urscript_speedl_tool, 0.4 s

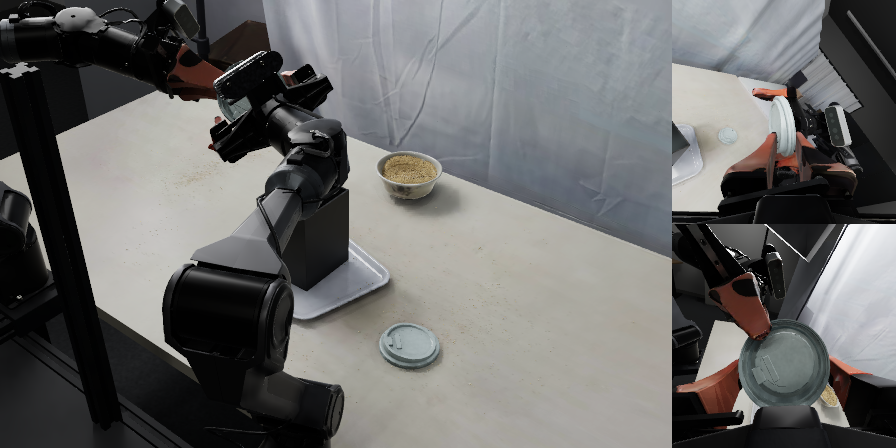R -109 462 938, -40 16 90, 81 -39 44, 99. L -149 437 935, 91 15 -38, -15 -74 -66, 20. Camera 834, 0 57 82, 100 1 0

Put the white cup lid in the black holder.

speedl(in_tool([-0.004, -0.001, -0.068, 0.00, 0.00, 0.00]), a=5) # right
rq_move(0) # right
speedl(in_tool([-0.004, 0.003, 0.001, 0.00, -0.01, 0.01]), a=5) # left
rq_move(212) # left
